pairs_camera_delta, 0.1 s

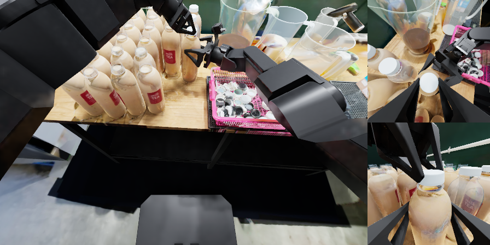R 30 -294 577, -89 -40 21, 45 -77 46, 71. L 25 -328 520, 67 17 72, 34 79 -50, 38. Base. Camera 508, 1 -50 -86

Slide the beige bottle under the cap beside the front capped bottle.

R: position x=+0 y=-6 z=+3 rotation rx=-0.6 ry=-0.1 rz=-2.3 grip=-22 | L: position x=-2 y=-3 z=+7 rotation rx=-0.4 ry=+0.6 rz=+3.2 grip=-12
